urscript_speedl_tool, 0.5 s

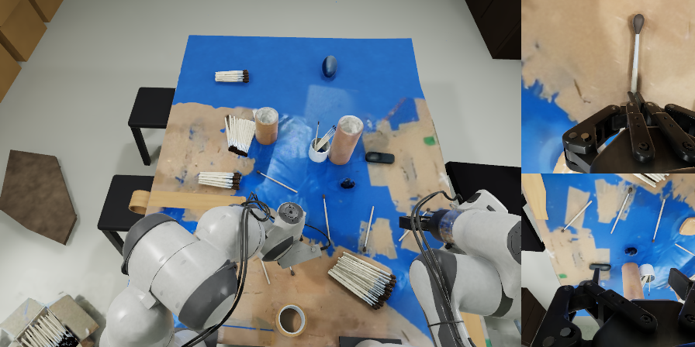R 415 759 284, 3 89 45, -100 2 3, 88. L 81 1126 309, 0 100 -2, -95 0 -31, 6. Camera 1140, 0 87 49, 100 0 0

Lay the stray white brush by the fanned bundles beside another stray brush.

speedl(in_tool([0.000, 0.000, 0.000, 0.00, 0.00, 0.00]), a=5) # right
rq_move(0) # right
speedl(in_tool([0.000, -0.001, 0.001, 0.00, 0.00, 0.00]), a=5) # left
rq_move(184) # left
